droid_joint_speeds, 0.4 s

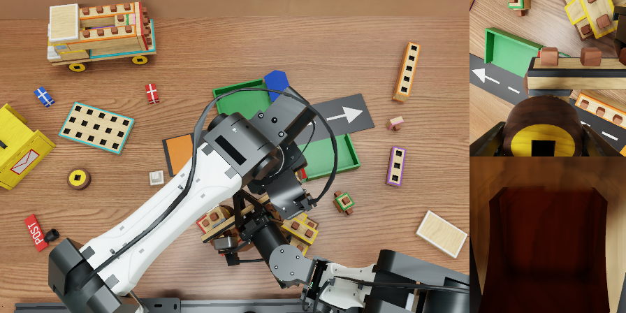R joints 67 93 12 72 37 -106, 224 21 136, 86 49 -11, -9 37 92, 27. L joints -47 99 96 -67 7 104, 251 -51 221, 16 -34 -93, -43 82 -37, 51. Camera 31 40 899, 34 -1 -94, -2 -100 0

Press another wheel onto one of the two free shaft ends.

[0.00, 0.01, 0.00, 0.01, 0.00, 0.00, 1.00, 0.01, 0.00, 0.01, -0.01, 0.01, 0.01, 0.89]
